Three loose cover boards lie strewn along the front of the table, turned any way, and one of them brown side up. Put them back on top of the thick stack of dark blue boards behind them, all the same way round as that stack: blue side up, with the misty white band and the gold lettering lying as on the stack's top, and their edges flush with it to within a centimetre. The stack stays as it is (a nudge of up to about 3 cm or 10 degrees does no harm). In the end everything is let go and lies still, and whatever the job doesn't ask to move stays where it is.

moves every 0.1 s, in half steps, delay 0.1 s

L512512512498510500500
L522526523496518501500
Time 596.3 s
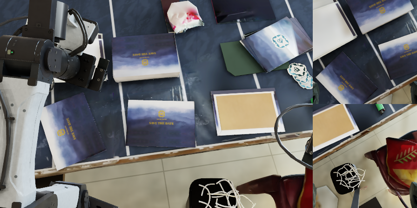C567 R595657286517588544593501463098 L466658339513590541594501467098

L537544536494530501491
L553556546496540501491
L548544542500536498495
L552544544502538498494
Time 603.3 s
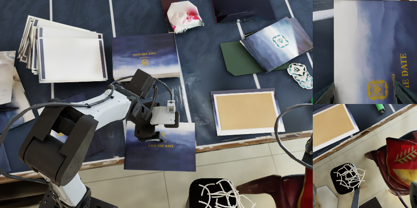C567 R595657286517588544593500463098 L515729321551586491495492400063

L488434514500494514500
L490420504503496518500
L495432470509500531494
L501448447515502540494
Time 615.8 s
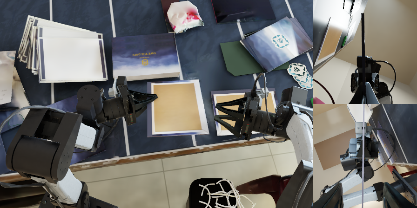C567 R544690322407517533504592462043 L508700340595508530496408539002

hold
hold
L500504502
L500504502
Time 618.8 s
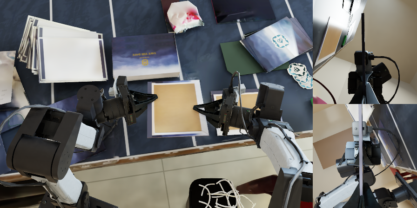C567 R530693326406516530503592461002 L508700340595508529496407538002

R499498506 L498496500500500500508
R499498504 L500498500500500500505
R502498502
R502496502
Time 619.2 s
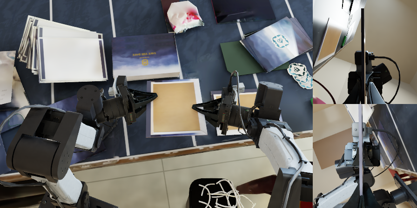C567 R530693326406517531505593463002 L508700340595508530496407538009

R500500500 L500500500
hold
hold
hold
hold
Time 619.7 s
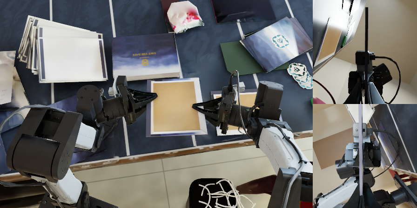C567 R530693327406517531505593463002 L508700340595508530496407538009

hold
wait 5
L481500495500500500512
L463498488500500500512
R495476509507502493499 L441496478500500500518
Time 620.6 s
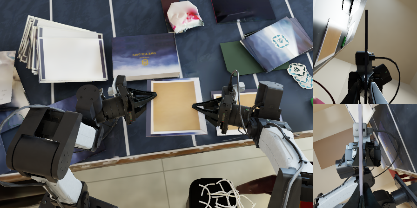C567 R530693327406517531505593463002 L507700341595508531495407538017

R490448522516504487499 L435498463498504502512
R488438526520504484499 L446504459496508501507
R484410537531506478499 L454492469500504502506
R483394542538510473499 L458480483503500504506
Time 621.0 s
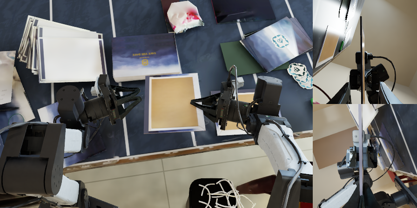C567 R528689329407518531507594467002 L496696341593507535494406534032

R481390544544512470499 L456478502512488508506
R479394542547514467499 L455482520517480515500
R491428530532514476499 L471500519510486512500
R493444530530514476499 L464508529511480516500
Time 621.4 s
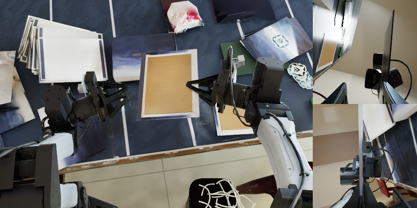C567 R524675335410522537518597485002 L488691342590507542496403526039

R495450531532514474499 L457514532514476522500
R495456527551506467499 L444514538517470529505
R499462518568496462499 L438514539520468533505
R506472511589486452499 L435522536519468537505
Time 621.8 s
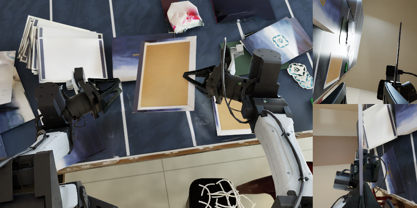C567 R522671339413525542528596499002 L480691347583513554503402518042

R507474507606478443499 L434530532517468540500
R507472507619474437499 L432534528514470544500
R507472505625472436499 L429532524514472546500
R505470505628470433499 L426534519511474549505
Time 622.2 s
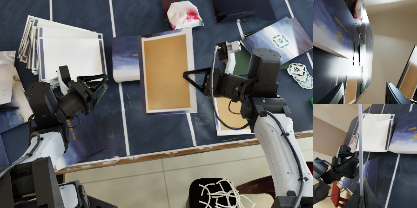C567 R523672339413527542545578543002 L469694352570522568519403512045

R505470505630468433499 L427538513509476551505
R505470505630468433499 L428540506505478552505
R505470503630468433499 L427540502503480554500
R505470503630468433499 L426540497499482555505
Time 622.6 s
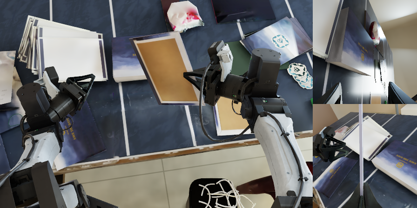C567 R523673340413527542549528583002 L458699354553534578540409512050

R505470503630468433499 L428540492497484555500
R505470503621472438499 L429542486493488556500
R505470503612474442499 L430544482490490557500
R497480519585486453499 L431544475486494557505
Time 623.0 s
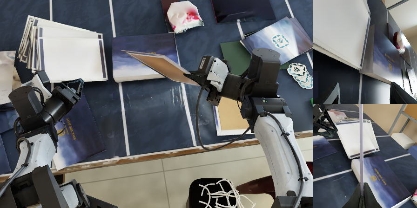C567 R523672341414528542532467589002 L446705352536546581561423517054

R490492534562498461499 L432544469484496558505
R479506556550510463499 L435544465481500554500
R473520576543518464499 L441542462479502552500
R482522572533520470499 L458532469482504540500
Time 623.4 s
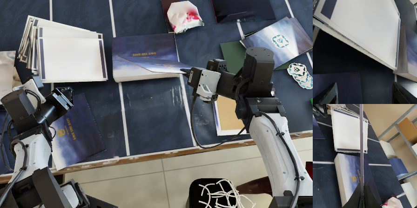C567 R520673344417531546518437575002 L435711348519560578578443524058

R485526578531524470499 L462530466482506538500
R486524582535526470499 L459530460478506538500
R488512573532524476499 L464524466481504532500
R482518574534524476499 L463524462480506534500
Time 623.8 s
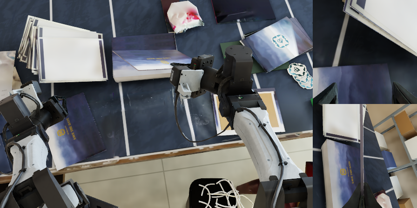C567 R515680353424536554513426566002 L429715343508569572588461528058

R483520578536528473499 L462528456476510535500
R488512569533526478499 L469524461478508528500
R482520570534526476499 L471526460478510526500
R480520572536530475499 L475530460476510526500
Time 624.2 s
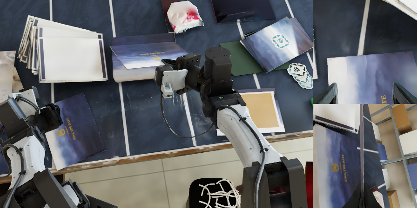C567 R510687360432537563508419557002 L424719337499576564593477528058

R485512567535528480499 L478526465479510522500
R484518560533528480499 L488528476486508515500
R491512554533528482499 L493530485491504508500
R493508552534526484499 L498532490492502503500
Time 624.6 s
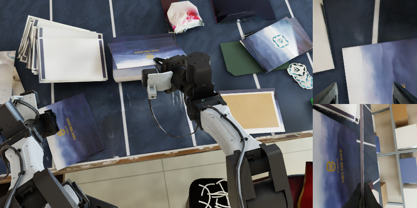C567 R505695366441537572503412548002 L420722333494581559596489525058

R494510546530524487499 L501534492
R502498536523520490499 L503528491
R505492532521518492499 L503520493
R507488527519518495499 L503516495
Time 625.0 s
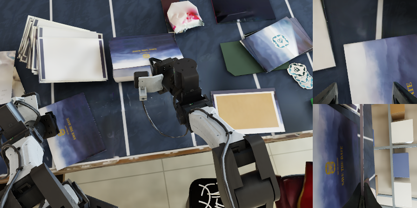C567 R503701370448535578500409541002 L420724333493582557596491525058

R502492526519516495499 L503514495
R500500522515514495499 L505516495
R499502518513514496499 L505516493
R503500518513514496499 L505514493
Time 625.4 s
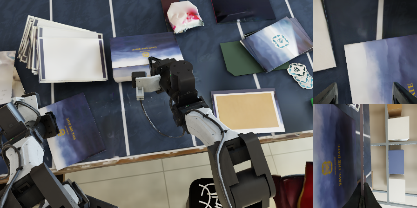C567 R502703371451533581498407536002 L420725333493582557596491525058

R503498518513514496499 L504508497
R505498517512512498499
R507496515510512498499
R509492515510510498499
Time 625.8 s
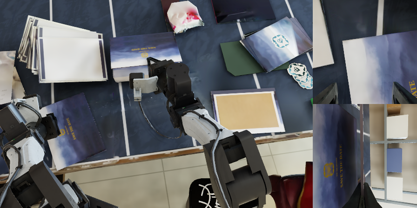C567 R501704372454531583498406534002 L420726332493582557596491525058

R508488513510510498499
R506488511508508499499
R506490511508508499499
R506492509506506499499
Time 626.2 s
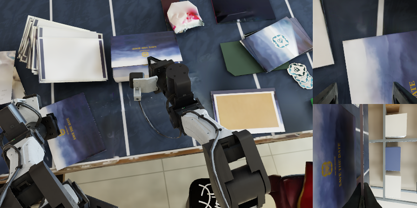C567 R501704373455530584498405532002 L420726332493582557596491525058

R503494508504506499499
R503494506
R499494504
R498494502
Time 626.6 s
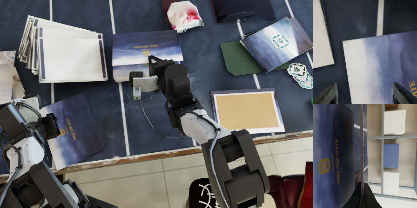C567 R502704373458529586498405531002 L420726332493582557596491525058

R498494502
R498496500
hold
hold
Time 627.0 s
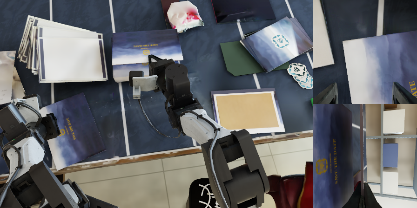C567 R502703374458528586498405530002 L420726332493582557596491525058

hold
R498506500
R498512498
R496516499500498502499
R496522499
R497524496
R497518496
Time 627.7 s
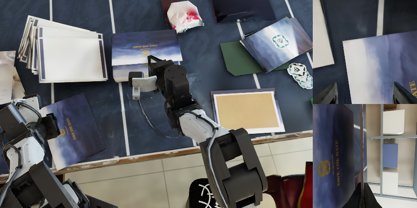C567 R502705374458528586498405530002 L420726332493582557596491525058

R497518494
R495520495
R497520494
R499520492
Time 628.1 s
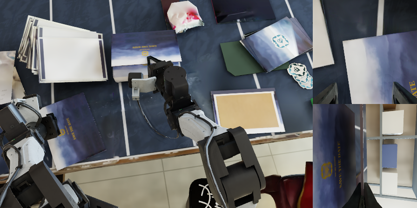C567 R501706374457527586498404529002 L420726332493582557596491525058

R501514494
R501512494
R501512494
R501514494
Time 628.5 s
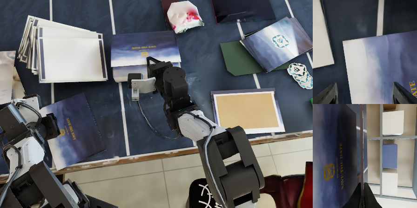C567 R501707374457527586498404529002 L420726332493582557596491525058

R501514494
R501514494
R501512496
R499506496
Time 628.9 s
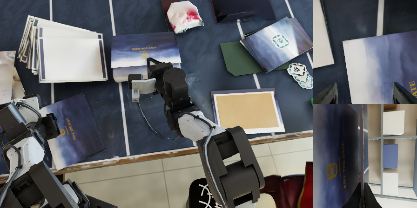C567 R501708374457527586498404530002 L420726332493582557596491525058

hold
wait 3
R500502500 L500506500
R500504500 L500512500
R500508500500498502514 L500520500
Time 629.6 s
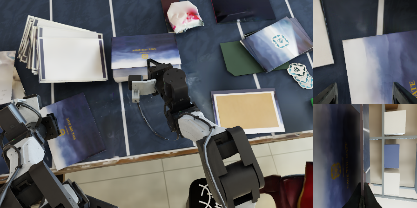C567 R501709373457528586498405530002 L421727332493583556596491525058

R500510500500498502508 L497520505
R500512500494498499512 L493512509507500503500
R502512500486500498505 L495510507
R502514502473500497508 L508510501
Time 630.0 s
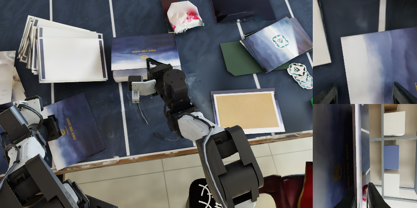C567 R501709373456528585499405531014 L420729332493582557596491525058

R503512504465500496500 L520510499
R503504506461500497506 L538510495
R506502501459500495500 L554510495
R507506495457500495506 L564510493497498494500
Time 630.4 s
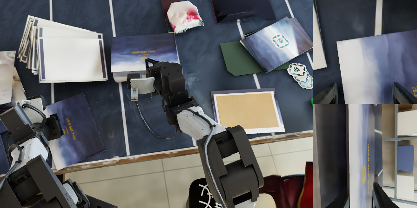C567 R499713374456541580497410544022 L422729334492581558597492524058

R508508490454500494500 L563510491495496493500
R513506480465500496500 L561510491495494493500
R517506467473502497500 L561510489495492493500
R518510454481502497500 L559510488495492495500
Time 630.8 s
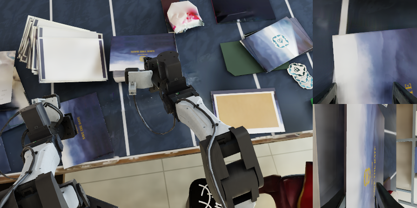C567 R499714373457554572496419558027 L433729335494580559597492521058

R518496450487502498500 L557510488495490495500
R517482446491502497500 L555510488495490495500
R518476450493502497500 L553510489495490495500
R520450454 L553510489493488495500
